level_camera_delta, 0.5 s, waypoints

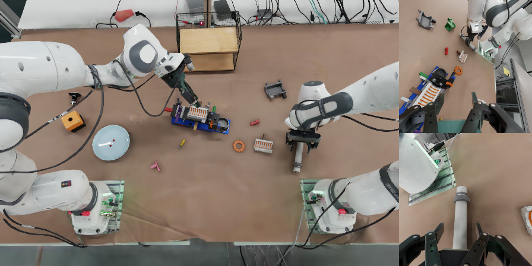R 457 1024 266, 9 83 -55, -93 27 25, 66. L -28 797 412, 59 70 -39, 19 -60 -78, 56. Camera 1055, -2 94 33, 100 2 0

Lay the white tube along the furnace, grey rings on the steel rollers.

R500509490501501501500 L500500500500500500499
